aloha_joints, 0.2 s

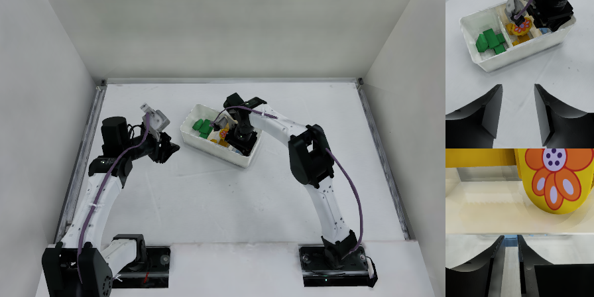R joints 34 135 113 -62 -5 -28, 376 -50 31, 4 14 -99, 89 -45 -3, 14. L joints -1 61 46 -15 44 22, 305 192 218, 61 -71 -36, -75 -66 2, 41. Camera -173 42 969, 52 -1 -86, -1 -100 0
[-0.021, 1.069, 0.807, -0.266, 0.764, 0.375, 0.43, 0.601, 2.348, 1.977, -1.081, -0.091, -0.496, 0.15]

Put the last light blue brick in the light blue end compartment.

[-0.021, 1.069, 0.807, -0.266, 0.764, 0.375, 0.42, 0.590, 2.305, 1.936, -0.979, -0.129, -0.527, 0.00]
